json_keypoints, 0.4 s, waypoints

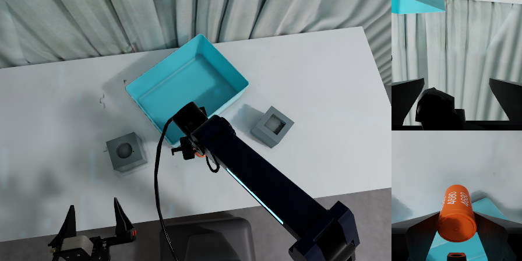R 385 11 130, 14 4 -99, -13 99 2, 46. L 246 269 260, 100 7 -6, -7 100 -6, 96. Camera 245 42 827, 26 -2 -96, -9 -100 0
{"right": {"points": [368.7, 7.2, 248.7, 389.2, -21.2, 129.3, 380.8, 44.2, 130.5]}, "left": {"points": [126.2, 260.1, 266.5, 241.5, 326.4, 256.2, 250.0, 210.7, 263.5]}}

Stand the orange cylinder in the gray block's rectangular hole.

{"right": {"points": [409.8, -140.0, 283.9, 421.7, -154.3, 164.9, 428.3, -135.3, 165.0]}}
